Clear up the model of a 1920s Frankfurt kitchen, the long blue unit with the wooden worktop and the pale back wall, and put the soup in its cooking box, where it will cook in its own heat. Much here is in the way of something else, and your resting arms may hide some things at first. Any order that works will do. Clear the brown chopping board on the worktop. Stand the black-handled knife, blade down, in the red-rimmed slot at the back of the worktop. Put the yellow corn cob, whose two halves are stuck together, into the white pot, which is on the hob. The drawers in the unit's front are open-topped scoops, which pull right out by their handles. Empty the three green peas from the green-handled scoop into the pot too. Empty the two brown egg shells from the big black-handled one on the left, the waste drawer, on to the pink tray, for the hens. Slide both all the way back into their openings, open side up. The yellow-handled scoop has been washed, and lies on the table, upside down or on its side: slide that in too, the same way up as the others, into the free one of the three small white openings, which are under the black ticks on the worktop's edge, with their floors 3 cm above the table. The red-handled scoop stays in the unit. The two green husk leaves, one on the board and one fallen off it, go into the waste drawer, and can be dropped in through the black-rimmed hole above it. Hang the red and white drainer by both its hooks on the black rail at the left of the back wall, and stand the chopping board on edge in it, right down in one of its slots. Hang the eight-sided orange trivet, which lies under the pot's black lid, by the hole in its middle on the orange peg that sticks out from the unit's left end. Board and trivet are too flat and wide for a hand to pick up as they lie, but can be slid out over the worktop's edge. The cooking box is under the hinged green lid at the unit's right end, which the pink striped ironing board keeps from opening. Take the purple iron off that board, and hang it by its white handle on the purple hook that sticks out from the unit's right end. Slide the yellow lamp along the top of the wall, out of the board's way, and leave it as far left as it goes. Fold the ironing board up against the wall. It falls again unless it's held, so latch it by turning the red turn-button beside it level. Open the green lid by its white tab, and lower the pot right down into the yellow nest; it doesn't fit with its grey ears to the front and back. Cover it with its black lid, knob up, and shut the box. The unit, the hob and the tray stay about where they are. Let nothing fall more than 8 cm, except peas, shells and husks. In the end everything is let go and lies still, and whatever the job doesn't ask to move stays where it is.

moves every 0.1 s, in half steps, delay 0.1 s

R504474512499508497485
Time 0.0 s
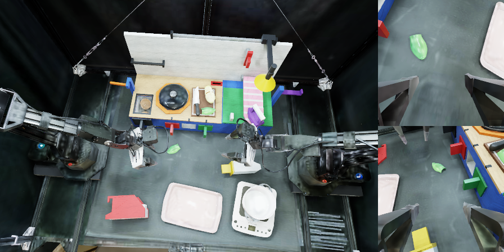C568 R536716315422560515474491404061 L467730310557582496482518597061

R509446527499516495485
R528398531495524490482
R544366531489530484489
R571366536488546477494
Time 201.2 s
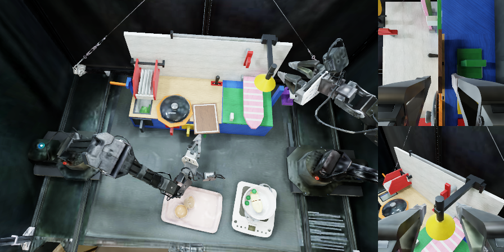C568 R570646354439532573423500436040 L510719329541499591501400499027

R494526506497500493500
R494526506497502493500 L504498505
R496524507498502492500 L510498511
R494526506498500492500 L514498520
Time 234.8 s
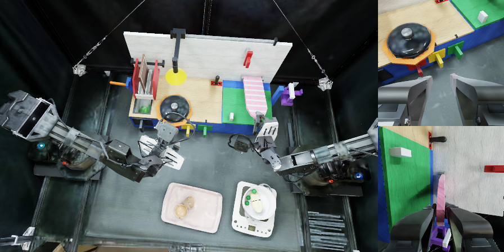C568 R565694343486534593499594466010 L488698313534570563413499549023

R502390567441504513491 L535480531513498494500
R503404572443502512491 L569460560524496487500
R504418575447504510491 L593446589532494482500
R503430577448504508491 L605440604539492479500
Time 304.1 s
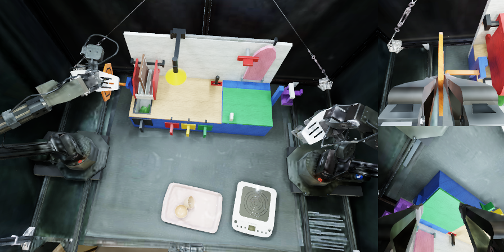C568 R595685326484596521580501560049 L423691368493578562401487506006

L503504502501504505494
L505502503501506505494
L505502503501504505494
L505502503501504505494
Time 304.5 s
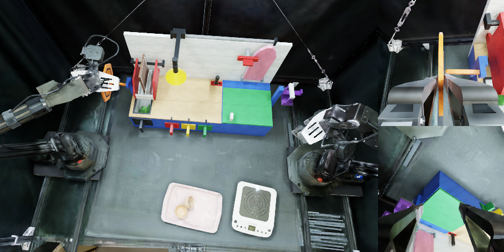C568 R595685326484596521580501560049 L423691368493578562401487506006

L505502503500506504494
L504502505501506503494
L504502505502504504494
L504500505502504504494
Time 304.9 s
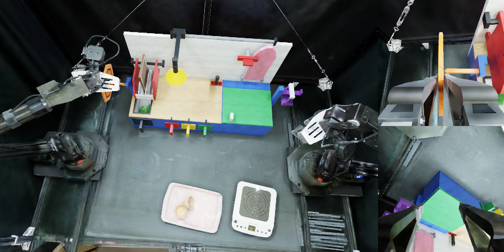C568 R595685326484596521580501560049 L423691367493579561401487506006

L502500504501504505494
L502502504501504505494
L502502504501504505494
L504500505502504504494
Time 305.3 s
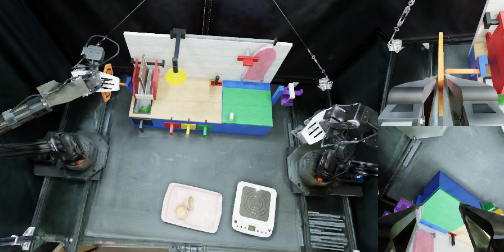C568 R595685326484596521580501560049 L423691367493579561401486506006

L504498505502504504494
L506496506502506504494
L506494506502506504494
L505492508
L505492508
L506494506
L508492507
L508494507
L508494507
L508494507
L508494507
L508494507
L508492507
L508492507
L506494506
L508494507
L508492507
L506492506
L506494506
L505496508502502501494
L506496506
L508496507
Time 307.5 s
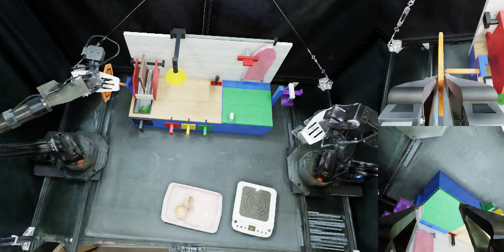C568 R595685326484596521580501560049 L423691367493579561401486507006

L506494506
L506494506
L508494507
L508494507
L506494506
L506494506
L505494508
L506494506
L506494506
L508494507
L505494508
L508494507
L510494506
L515494507
L519496507
L525496506503504502494
L527494505503506502494
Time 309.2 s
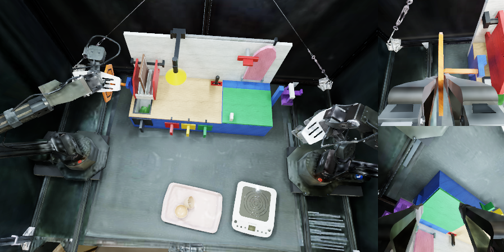C568 R595685326484596521580501560049 L424692367493579561401487505006

L527494505503506502495
L527494505503506502494
L527496502502506501494
L527496502503508499494
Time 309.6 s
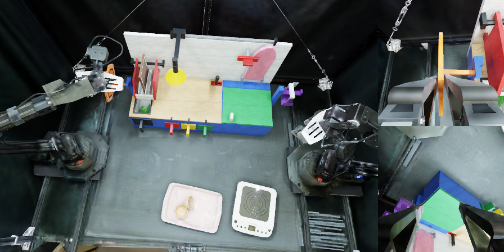C568 R595685326484596521580501560049 L425692368491578561401485504006

L527494502503508499494
L526496504503508499494
L526494504503510499495
L526496504503510499494
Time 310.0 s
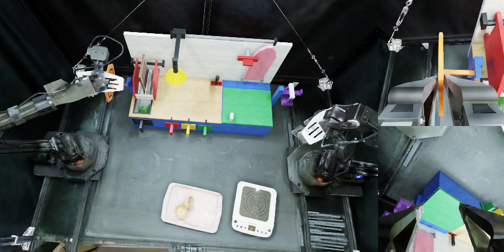C568 R595685326484596521580501560049 L425692368490578561401485503006

L526496504503510499494
L526494504503510499494
L524494503503510499494
L524494503503508499494
L526496504503510499495
L526494504501510498495
L526494504501510498494
L526494504504510498494
L518496504503506499494
L511496505503506502494
L510494503503506502494
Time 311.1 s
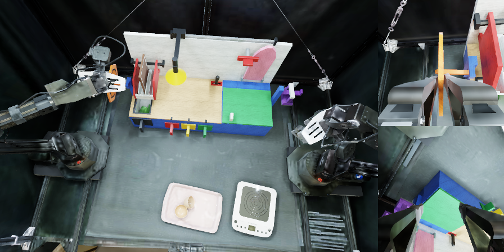C568 R595685326484596521580501560049 L428692367493579561401486505006

L509496505
L509494505
L507496504
L507494504
L509496505
L509496505
L509496505
L509496505
L507494504
L507496504
L504496505
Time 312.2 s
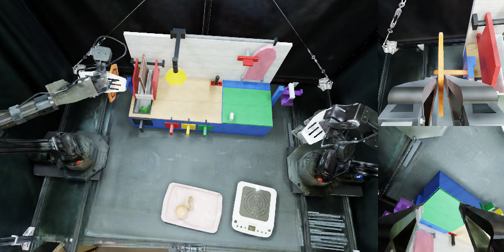C568 R595685326484596521580501560049 L428692368493578562401486507006

L503496502
L503496502
L503496502
L502496504
L502496504
L502496504
L503496502
hold
L503498502
L503498502
hold
L513498501
L522500499
L531502500
L535502500
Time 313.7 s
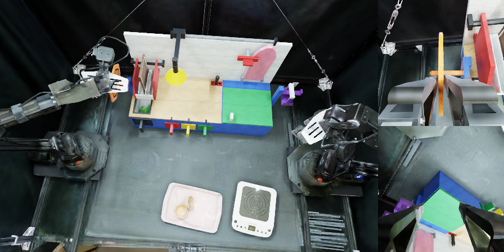C568 R595685326484596521580501560049 L431692368493578563401485508006

L533500499
L529500499
L516498500
L508498502
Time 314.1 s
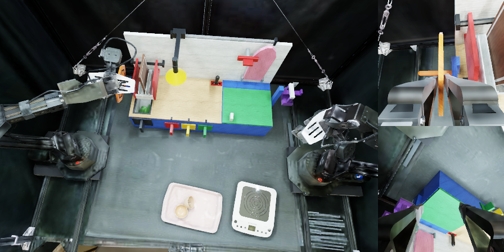C568 R595685326484596521580501560049 L436692367493578562401485508006

hold
L501496503
L501496503
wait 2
L501496503
L501496503
hold
L499498502501498498518
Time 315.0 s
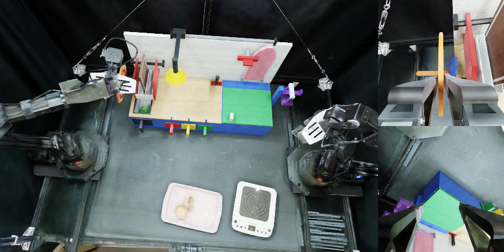C568 R595685326484596521580501560049 L436693367493578562401485508006

L500498500501498498518
L500498500500500500514
hold
hold
